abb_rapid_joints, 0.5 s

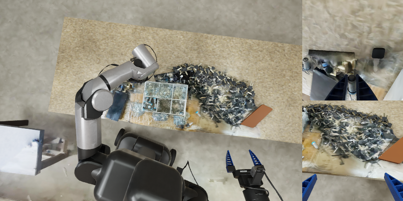R joints 62 -47 -69 -130 55 -57 44, 240 -412 172, 76 31 -57, 37 -93 -2, 102. L joints -114 44 -119 -66 -52 -86 -146, 404 216 56, -25 21 -94, 37 -88 -30, 12. Camera 271 57 1034, 7 3 -100, 35 -94 0
T_ROB_R: MoveAbsJ [61.7,-46.9,-69.1,-129.8,55.2,-57.0,43.6], vmax, fine, tool0;
T_ROB_R: g_MoveTo 102.2;
T_ROB_L: MoveAbsJ [-114.3,44.3,-119.5,-66.3,-52.2,-85.5,-145.7], vmax, fine, tool0;
T_ROB_L: g_MoveTo 11.7;

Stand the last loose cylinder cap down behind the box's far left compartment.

T_ROB_L: MoveAbsJ [-122.7,63.6,-110.2,-108.6,-85.4,-68.1,-151.0], vmax, fine, tool0;
T_ROB_L: g_MoveTo 0.0;
